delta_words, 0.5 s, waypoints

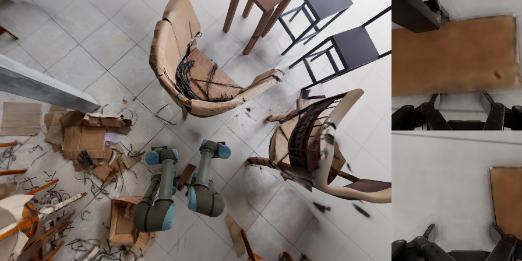R -17 1318 -521, -13 96 -23, -82 3 57, 87. L -168 1315 -434, -1 100 -1, -65 -2 -76, 70. Camera 1323, 4 99 9, 100 -4 0

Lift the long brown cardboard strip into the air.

R away 1 tipaway 0 open 1 L right 3 up 20 near 1 tipaway 1 cw 7 tipright 4 close 1
